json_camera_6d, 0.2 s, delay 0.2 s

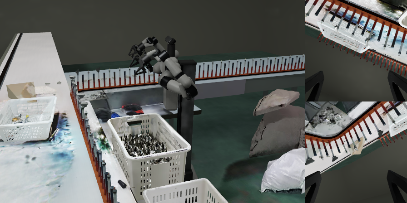R -176 -381 2428, -78 61 14, -21 -4 -98, 89. L -127 -213 1962, -78 61 13, 40 65 -65, 90. Base. Camera 1039, 0 -94 -34
{"right": {"position": [-0.176, -0.381, 2.428], "rotation": [0.594, 0.789, -0.158, -0.206, -0.041, -0.978], "gripper": 0.089}, "left": {"position": [-0.127, -0.213, 1.962], "rotation": [0.484, 0.454, 0.748, 0.399, 0.646, -0.651], "gripper": 0.090}, "base": [0.000, 0.000, 0.000]}

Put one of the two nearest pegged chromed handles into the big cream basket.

{"right": {"position": [-0.176, -0.381, 2.428], "rotation": [0.594, 0.789, -0.158, -0.206, -0.041, -0.978], "gripper": 0.089}, "left": {"position": [-0.127, -0.213, 1.962], "rotation": [0.484, 0.454, 0.748, 0.399, 0.646, -0.651], "gripper": 0.090}, "base": [0.017, -0.010, -0.009]}
